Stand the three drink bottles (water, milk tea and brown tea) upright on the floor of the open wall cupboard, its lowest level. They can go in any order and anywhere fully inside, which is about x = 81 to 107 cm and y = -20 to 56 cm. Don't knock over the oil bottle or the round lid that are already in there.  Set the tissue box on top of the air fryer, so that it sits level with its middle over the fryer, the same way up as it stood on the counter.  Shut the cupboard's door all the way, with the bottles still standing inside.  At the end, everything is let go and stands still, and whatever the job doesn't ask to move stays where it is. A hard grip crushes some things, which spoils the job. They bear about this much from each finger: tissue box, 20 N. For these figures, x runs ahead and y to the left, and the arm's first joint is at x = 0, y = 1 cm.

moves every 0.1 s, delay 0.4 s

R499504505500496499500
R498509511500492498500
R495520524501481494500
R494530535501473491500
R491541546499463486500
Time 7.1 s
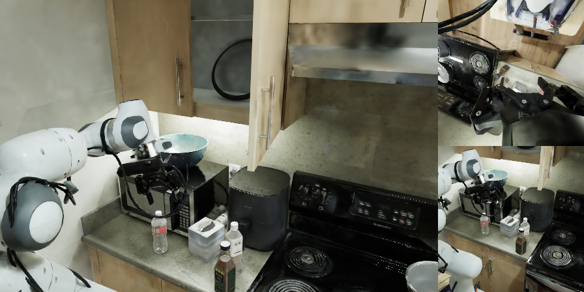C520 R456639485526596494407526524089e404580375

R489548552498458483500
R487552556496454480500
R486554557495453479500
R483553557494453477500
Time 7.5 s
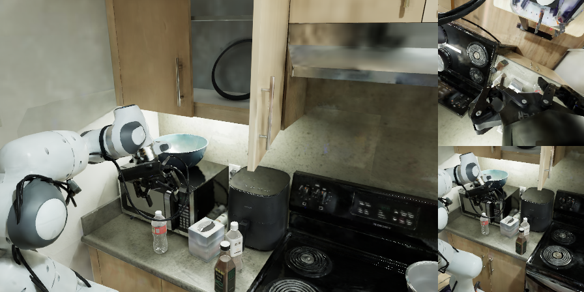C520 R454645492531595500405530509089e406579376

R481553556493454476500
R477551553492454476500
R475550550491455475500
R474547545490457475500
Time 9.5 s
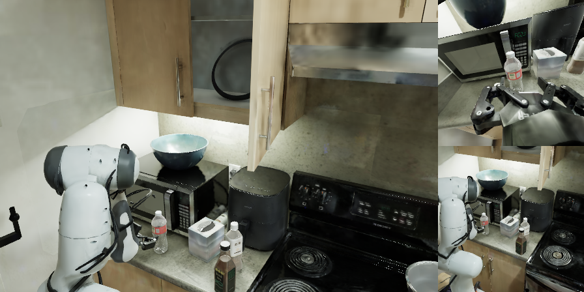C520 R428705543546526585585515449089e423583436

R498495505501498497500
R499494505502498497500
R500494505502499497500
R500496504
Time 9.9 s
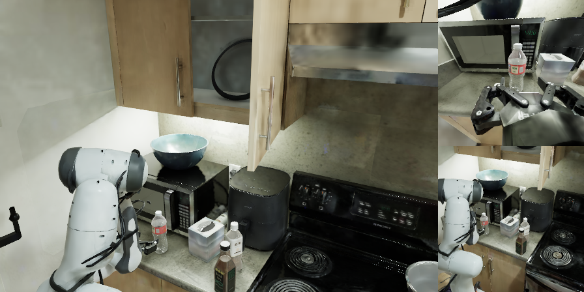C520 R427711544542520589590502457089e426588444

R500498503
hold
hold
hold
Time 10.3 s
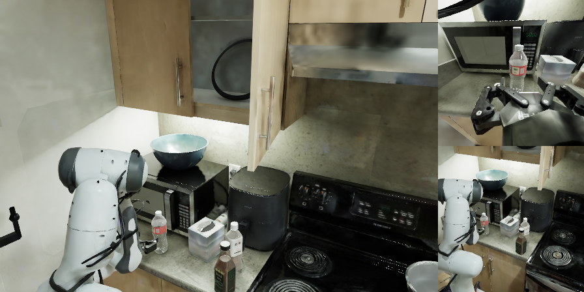C520 R427710545541518589591500458089e425588444

hold
hold
R503507507
R506513514
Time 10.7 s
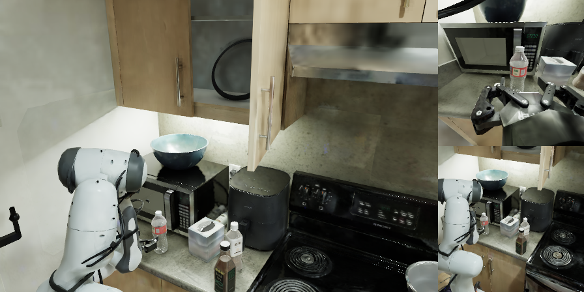C520 R427709545541517590591500459089e425589444

R512522527
R517530538
R518529542499500501500
R518526543
R515520538
R512515535
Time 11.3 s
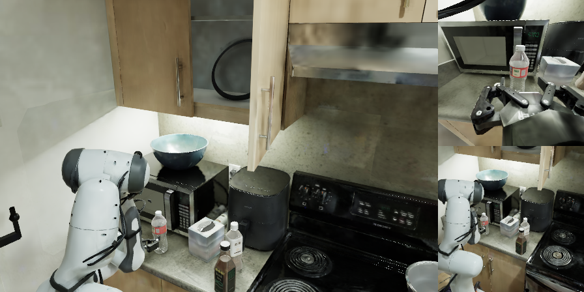C520 R428710548540517590591500459089e426590447

R507510524497500502500e501510509
R504507514497500502500e499504504
R500505507497500502500
R497503503498499502500
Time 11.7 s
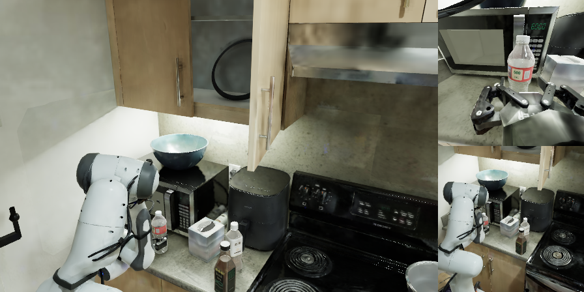C520 R435717560541515590591499459089e431598455

R497503501498499502460
R498504500498500502460
R499502500498500502460
R499501501499500502460
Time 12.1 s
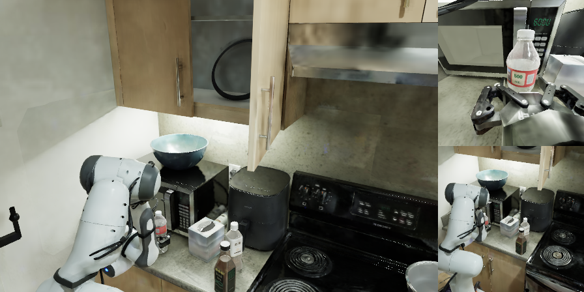C520 R437718564541516590591499459089e431600458

R500500500499500501460
R500500499500500501460
R501500498500501501460
R501499498500501501460
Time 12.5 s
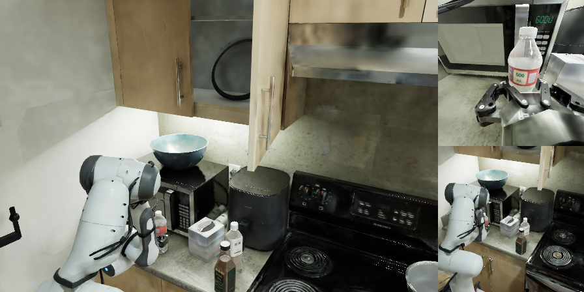C520 R437719565540517590591499459063e431600458

R501499498500501501460
R501499498
R501499498
R501499498
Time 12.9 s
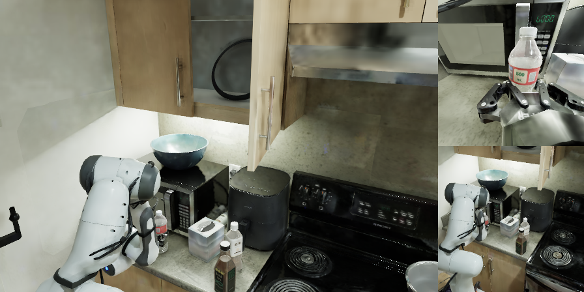C520 R436719565540518590591500459055e431600458

hold
R501490497
R501480495
R509459494500503499490
R517439492500505498490
R527422492499507497490
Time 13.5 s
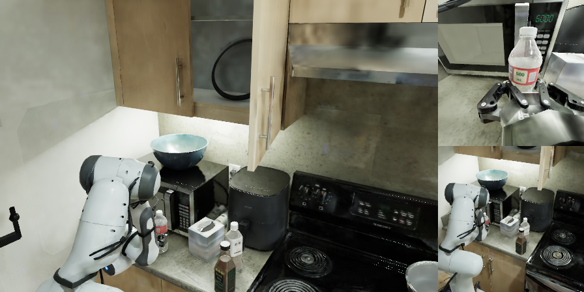C520 R437719565540518590591500459055e431600457

R534412491498508496490
R538409490498508495490
R540409489498508495490
R540413489498508495490
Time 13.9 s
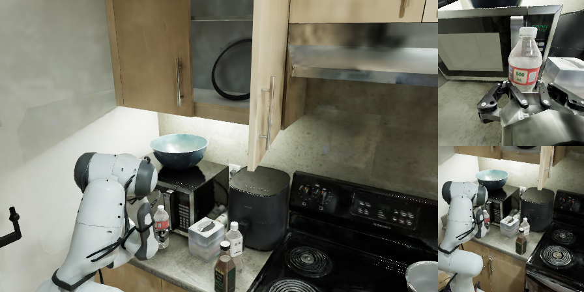C520 R438713565543519588590502456055e430596453

R542416490498508495490
R543417492498508495490
R544418496498508495490
R544418499497507496490
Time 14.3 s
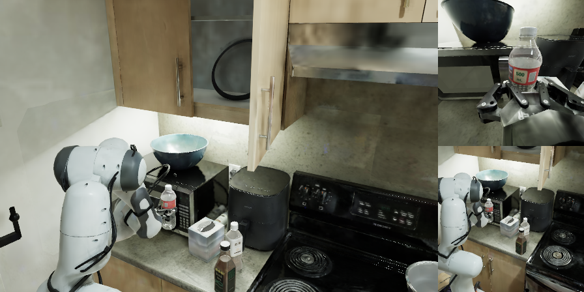C520 R449685564551520583585502447055e426583435

R545419501497507496490
R546420503497506496490
R546421504497506496490
R547423504497506496490
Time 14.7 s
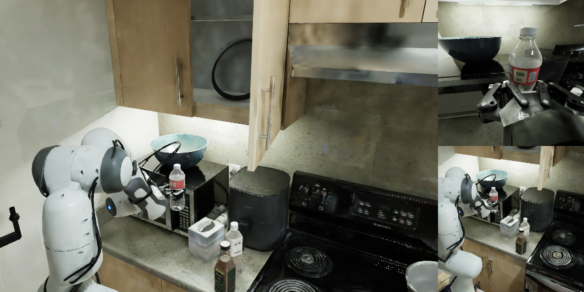C520 R461660562558520579580501440055e422577420

R547424505497505496490
R548424505497504497490
R549425505496504497490
R550426504496503497490
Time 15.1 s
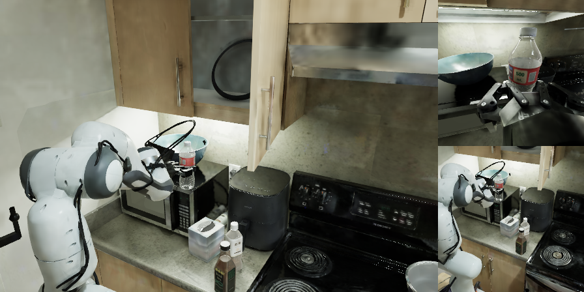C520 R472635562564520575576502435055e420575411

R551427503496502496490
R552429502496502496490
R554431501496502496490
R556434501496501495490
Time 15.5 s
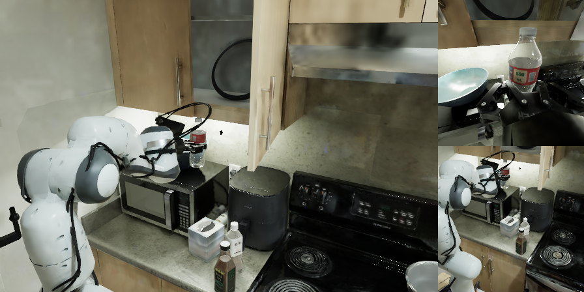C520 R484610561567520572573503432055e420575408

R557436502496501495490
R560440504496501496490
R562442507496502496490
R562446510496502496490
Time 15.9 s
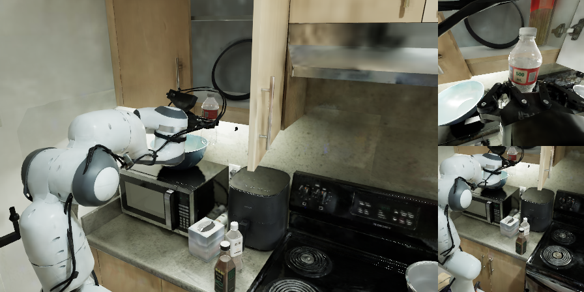C520 R496585559568520571572504430055e422575407

R561449513496502496490
R552462516496501497490
R545475517495502497490
R533493517494502498490
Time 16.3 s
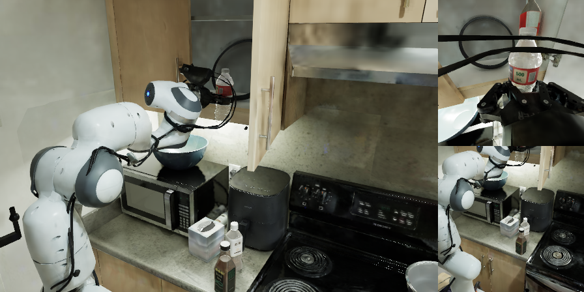C520 R508565556568518571571504430055e424575408

R524506515493502498490
R519513513493502499490
R516516510493503499490
R515516508493503499490
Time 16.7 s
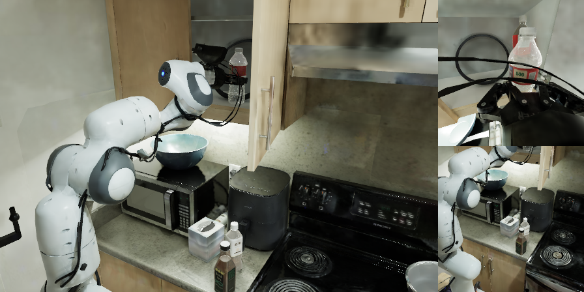C520 R520547555568515571572505430055e429576414

R515516507493503499490
R513514506494502499490
R509510505496502500490
R505505503
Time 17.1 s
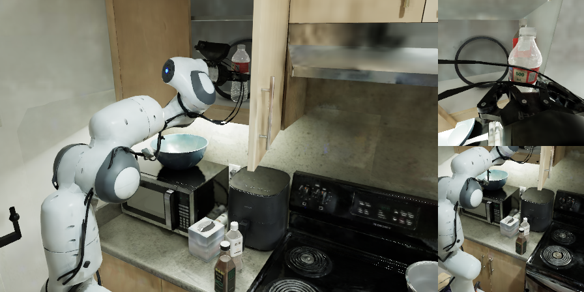C520 R523545557568514572572504430055e432577417

hold
R498498499
R497498498
R498499498
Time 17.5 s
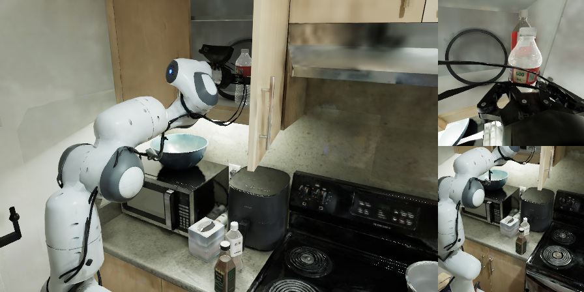C520 R527549558570518569570500429055e433578419

R499501498
R499501498
R499501498
R499501498
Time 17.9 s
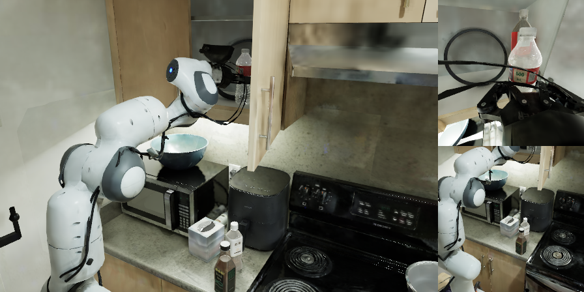C520 R527548559570518569570500429055e433578420

R499501498
R499501498
R504503504
R510504510
R522506522500499500490
R532507534
R541506545
R546505552501498499490
R541505550
R536503545502498498490
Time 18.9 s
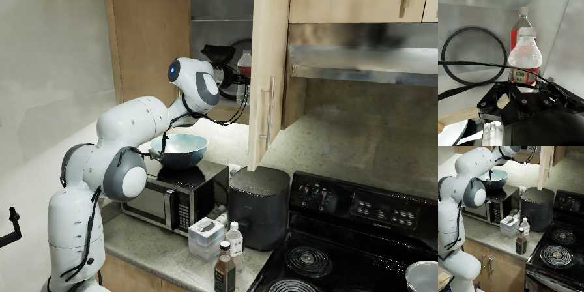C520 R529550560570519569570500428055e435579422

R528503536502498498490
R521502529502499498490
R516503524
R512504521
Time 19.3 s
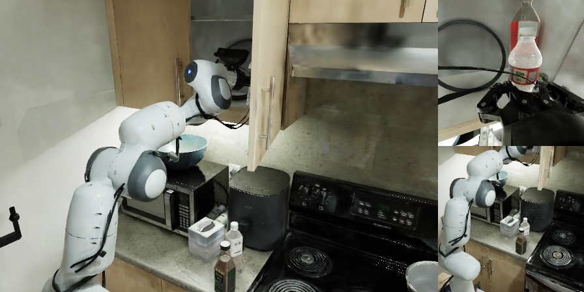C520 R539553569569521569570500429055e443585432

R507503517
R504503513
R502503511
R501503509
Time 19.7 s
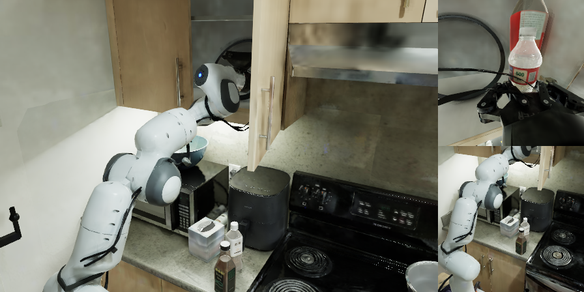C520 R547556576569519569571500429055e451593441

R500504509500499499523
R499503508500499499523
R499503508500499500523
R499502506500499500517
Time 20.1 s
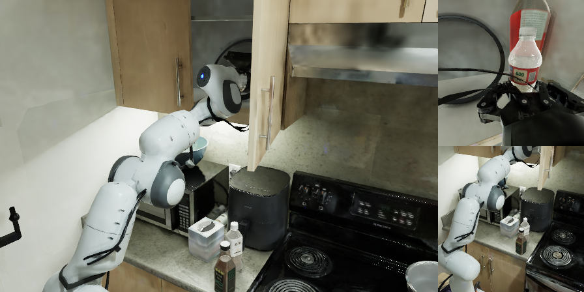C520 R549556578570518569571500429055e453596444

R499499503500499500508
R498497501
R498497499
R498498499
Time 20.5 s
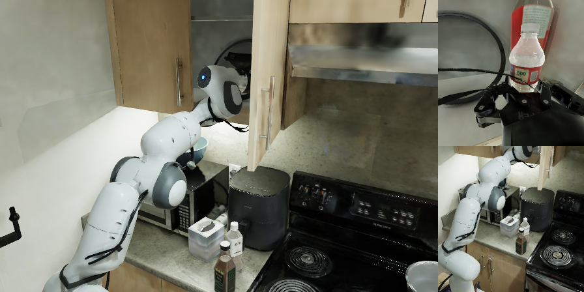C520 R549557579569519570571500430074e453598445

hold
hold
hold
hold
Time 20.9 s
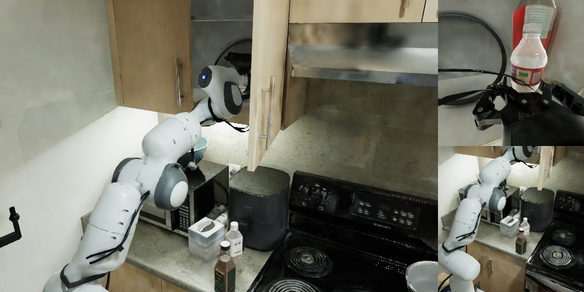C520 R549556580569518570572500430078e454599446

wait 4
R493500492
R487499484
R474498470
R463495457
R460507447500503500500
R460521441499505500500
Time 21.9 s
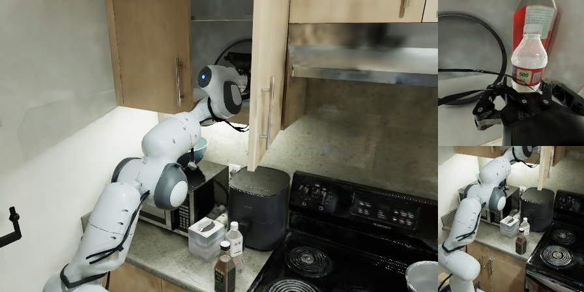C520 R548556580569519570572500430078e453597445

R465545441498507500500
R468563443497507501500
R471576446498506502511
R471581448498504503511
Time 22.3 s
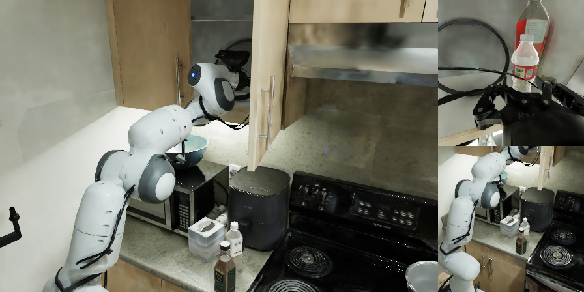C520 R539554573569518570572498430078e446588436

R471583449499503503509
R471582449500503502500
R471582449500502502500
R471582449501502502500
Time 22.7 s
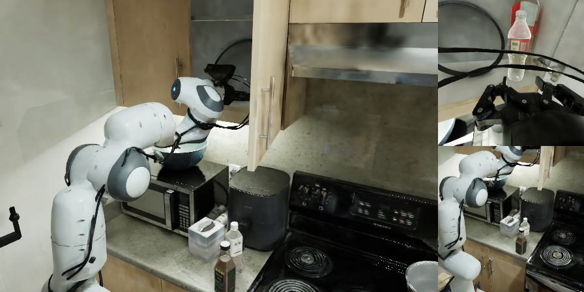C520 R531568561575520563565494424084e435579421

R472582449501502502500
R473581449502502502500
R473579448502502501500
R473577447503502501500
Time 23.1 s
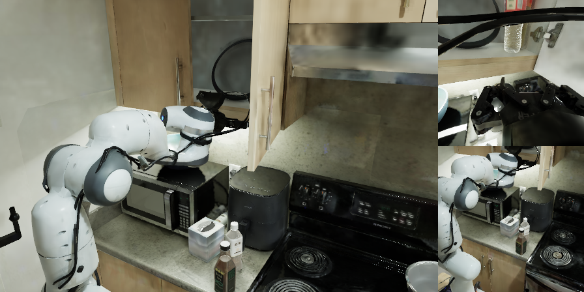C520 R525588551577521560562491422089e428576412

R473576445504501500500
R473575445504501500500
R473574445505500500500
R473574445505500501500
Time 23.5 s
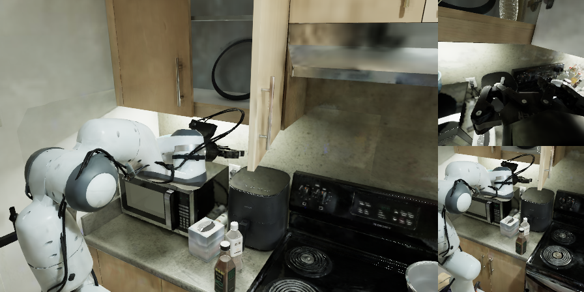C520 R518612540579522558561491421089e423575404

R473575447505500501500
R473576449505500501500
R473577452505499502500
R473578455505498502500
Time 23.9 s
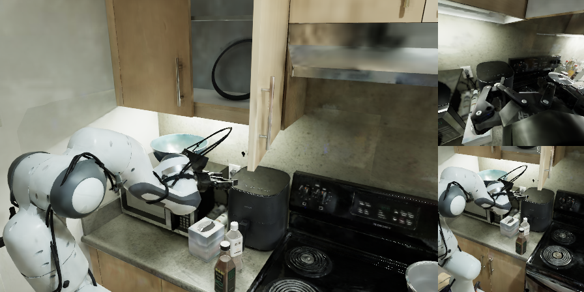C520 R511637525580520556559491419089e418574397

R474579458504498503500
R475581461504498503500
R475584465504497503500
R476586467504497504500
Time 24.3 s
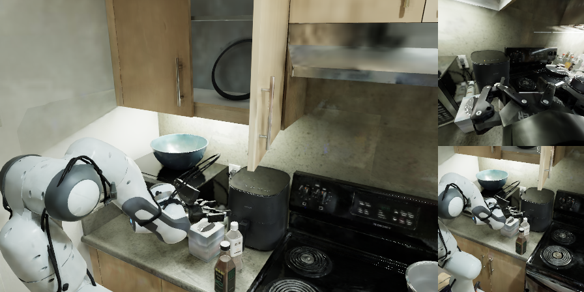C520 R505660511582518554556492418089e416575395

R476587471504497505500
R477586474504496506500
R480573481503496506500
R483562487503496506500
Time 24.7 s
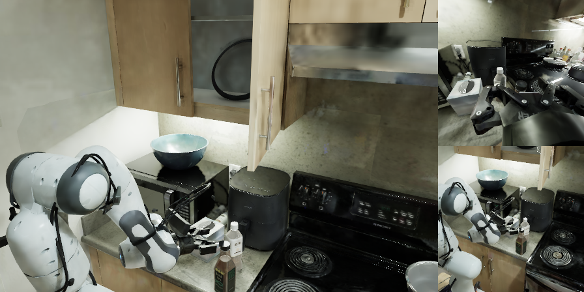C520 R499681498583516554555494417089e419575401

R488542495503496506500
R490527500503497505500
R493516503502497505500
R493510505502497505500
